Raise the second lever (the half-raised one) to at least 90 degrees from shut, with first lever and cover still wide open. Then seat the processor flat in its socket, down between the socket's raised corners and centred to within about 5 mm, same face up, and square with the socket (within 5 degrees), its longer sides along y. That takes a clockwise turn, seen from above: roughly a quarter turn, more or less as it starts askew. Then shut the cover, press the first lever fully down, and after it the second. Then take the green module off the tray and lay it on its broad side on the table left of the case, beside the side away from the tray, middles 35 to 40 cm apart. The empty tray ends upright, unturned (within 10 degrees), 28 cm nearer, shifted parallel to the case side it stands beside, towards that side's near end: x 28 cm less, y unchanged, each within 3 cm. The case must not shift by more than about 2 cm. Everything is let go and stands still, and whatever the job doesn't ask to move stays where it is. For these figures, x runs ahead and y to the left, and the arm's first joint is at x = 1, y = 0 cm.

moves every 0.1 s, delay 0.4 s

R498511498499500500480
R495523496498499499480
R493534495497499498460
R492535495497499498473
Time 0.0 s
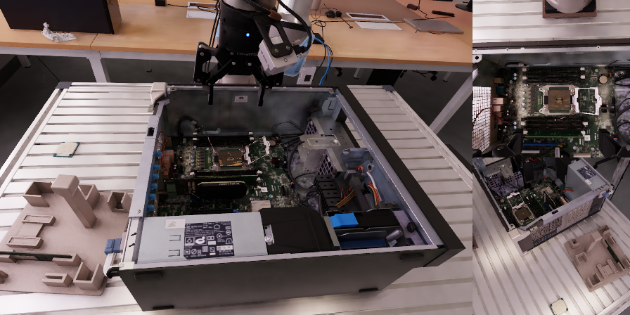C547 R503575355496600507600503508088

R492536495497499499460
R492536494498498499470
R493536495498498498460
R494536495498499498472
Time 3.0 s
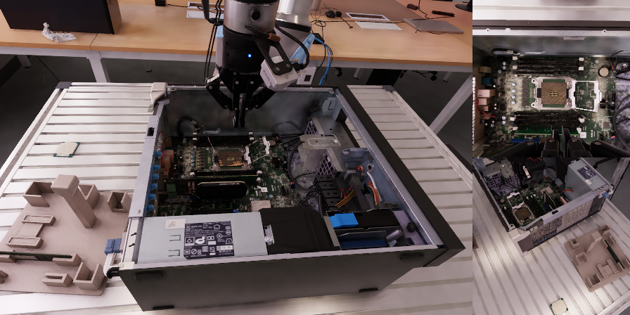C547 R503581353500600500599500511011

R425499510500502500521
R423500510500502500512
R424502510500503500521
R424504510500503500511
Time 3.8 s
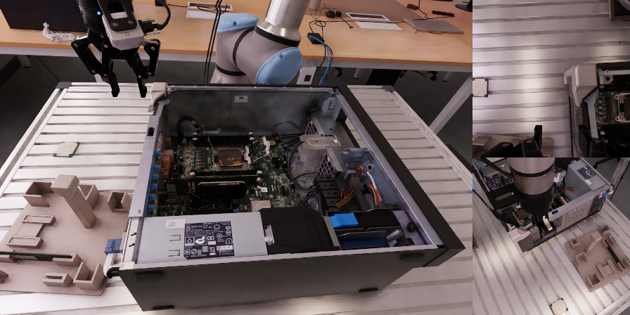C547 R449575360500600500600500504052

R451558506
R453560506
R457558506
R460554506
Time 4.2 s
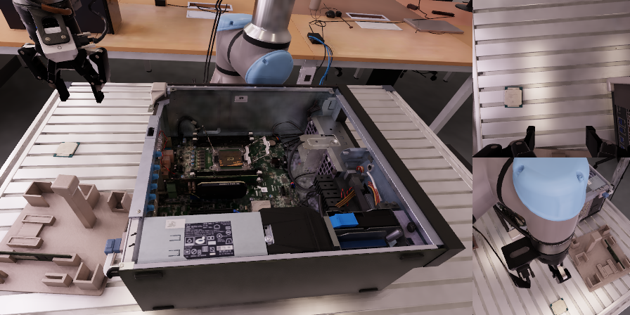C547 R424585364500600500600500502063

R469541504
R476530503
R488514501
R495506501
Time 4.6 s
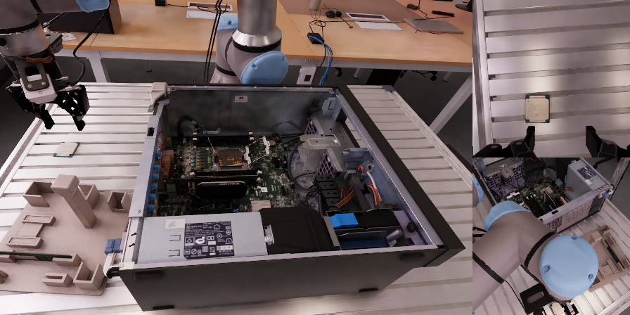C547 R407607366500600500600500502063

hold
hold
R501508502
R501516504
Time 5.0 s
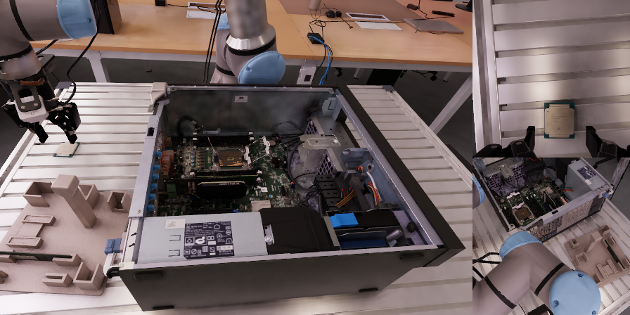C547 R399617367500600500600500502063

R501521504500500500494
R501518503500500500494
R501515501500500500494
R501513501
R500508500500500500470
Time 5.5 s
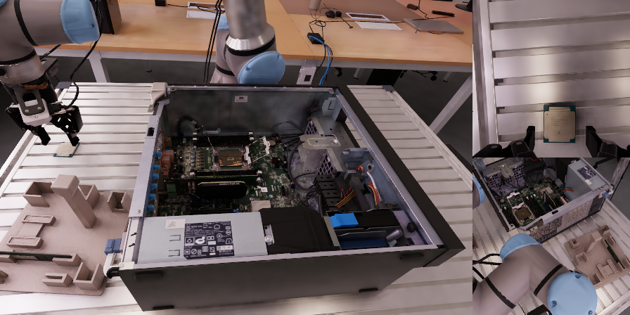C547 R399620368500600500600500502063

R500503500500500500470
R500500500500500500470
R500500500500500500482
R500500500500500500482
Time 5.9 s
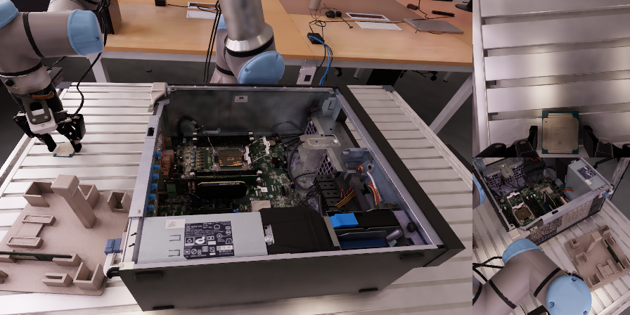C547 R399625368499600500600501502057

R500500500500500500482
R509487500500503500490
R517473499500507500490
R530452498500513500490
R535443497500517500490
R540435497500519500490
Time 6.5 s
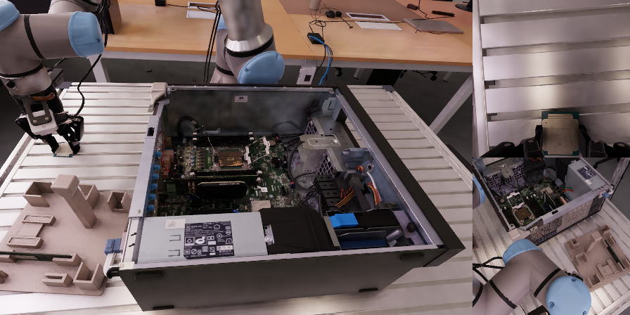C547 R399625368499600500600501502044

R540435497500519500490
R542435497500518500490
R543436497500519500490
R550443496500521500490
